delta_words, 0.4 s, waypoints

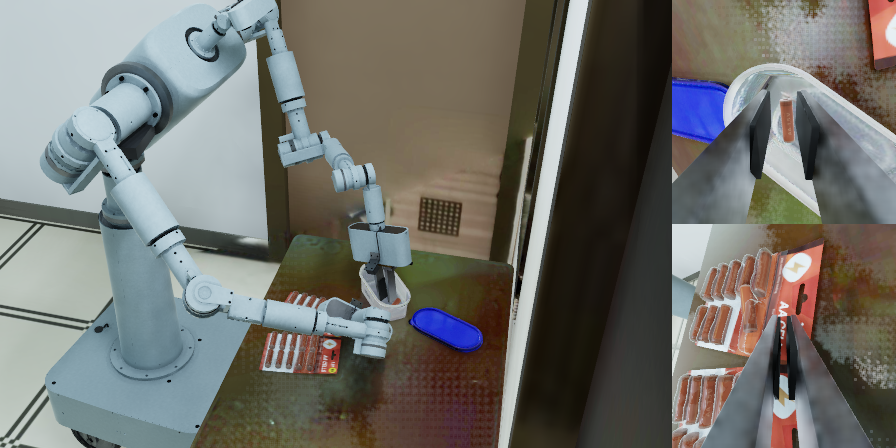R 3 1255 1406, -26 69 67, 88 46 -13, 4. L 124 1223 1484, 15 96 -25, -78 27 56, 19. Camera 1277, 0 56 83, 100 0 0

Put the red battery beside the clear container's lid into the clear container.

R left 1 down 3 near 2 tipnear 1 open 1 L left 81 up 36 near 24 tipnear 1 ccw 20 tipleft 11 open 3
